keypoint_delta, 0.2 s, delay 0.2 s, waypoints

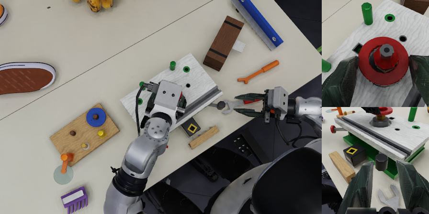R 208 672 181, -95 25 16, 16 0 99, 27. L 31 658 203, 25 60 76, 95 1 -31, 55. Camera 771, 1 97 25, 100 -1 0

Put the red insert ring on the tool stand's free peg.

R500500501500500493501500502 L497461501465499512544500487
